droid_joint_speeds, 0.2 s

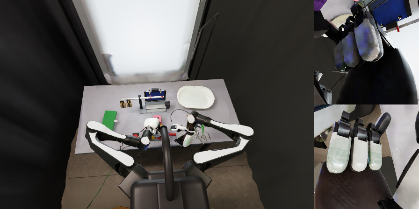R joints -15 -45 38 -155 86 -54, 242 -137 108, 49 15 -86, 87 -4 49, 36, tips 32 100 74, 37 42 79, 25 72 2, 41 69 -11, 56 66 -23. L joints 29 -70 14 94 80 -61, 265 -3 142, -3 -77 -64, 100 -3 0, 18, tips 29 -95 72, 31 -54 78, 11 -76 7, 25 -76 -5, 40 -76 -18. Camera -139 41 1219, 50 -3 -87, -5 -100 1

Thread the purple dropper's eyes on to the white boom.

[0.07, 0.42, 0.05, 0.02, 0.28, -0.39, 0.55, 0.000, 0.000, 0.000, 0.000, 0.000, 0.000, 0.000, 0.000, 0.000, 0.000, 0.000, 0.000, 0.000, 0.000, 0.000, -0.12, 0.08, -0.03, -0.11, -0.08, 0.07, 1.00, 0.000, 0.000, 0.000, 0.000, 0.000, 0.000, 0.000, 0.000, 0.000, 0.000, 0.000, 0.000, 0.000, 0.000, 0.000]
